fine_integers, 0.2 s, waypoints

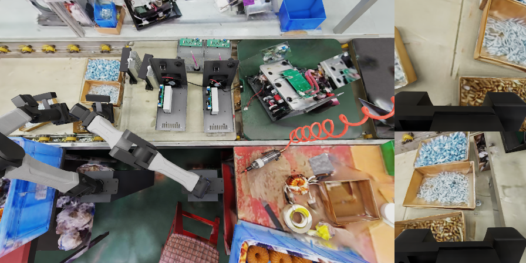R 355 247 48, 64 18 -75, 2 -97 -22, 32. L 333 440 40, 41 -7 -91, 15 -98 14, 31. Camera 82 -227 853, 23 0 -97, -1 -100 0
35463,24738,4805,-27493,888,-9909,3221,33342,43961,3963,29582,2612,6337,3069

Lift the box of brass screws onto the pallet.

34888,24276,3005,-27850,736,-9890,3172,33096,43727,3526,29578,2619,6274,3212
